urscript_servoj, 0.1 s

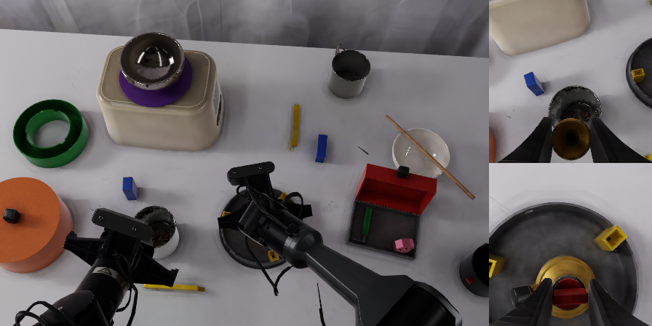R joints 41 116 -82 -20 50 48, 339 -10 68, 36 -3 -93, 18 -98 10, 26. L joints -53 55 -37 43 49 -53, 239 192 213, 72 -4 -69, -24 -95 -19, 27. Camera 5 6 981, 43 3 -90, 7 -100 0
servoj([0.7154, 2.0263, -1.4394, -0.3566, 0.8675, 0.8464]) # right
rq_move(188) # right
servoj([-0.9237, 0.9528, -0.6472, 0.7556, 0.8574, -0.9259]) # left
rq_move(185) # left

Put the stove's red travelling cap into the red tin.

servoj([0.7324, 2.0761, -1.5286, -0.3721, 0.9880, 1.0668]) # right
rq_move(190) # right
rq_move(255) # left
